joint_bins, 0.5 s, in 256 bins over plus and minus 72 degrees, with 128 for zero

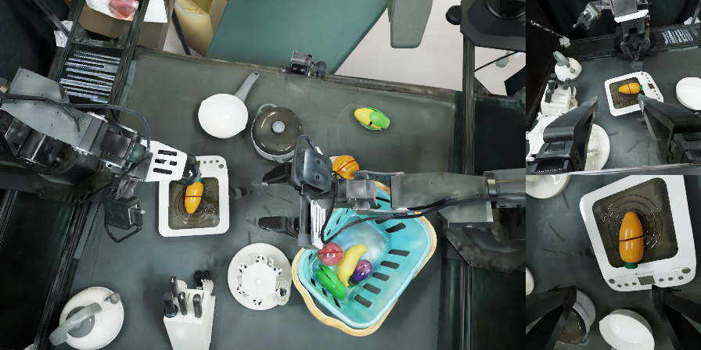R joints -11 -24 41 7 55 82, 26 -183 162, -3 31 -95, -9 -95 -31, 63. L joints 8 -4 30 4 -3 5, 69 -32 230, 11 -91 -40, -99 -6 -13, 52. Camera 159 -2 787, -24 -4 -97, -16 99 -1

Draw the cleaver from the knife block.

143 108 135 122 119 151 253 130 137 104 147 159 123 203
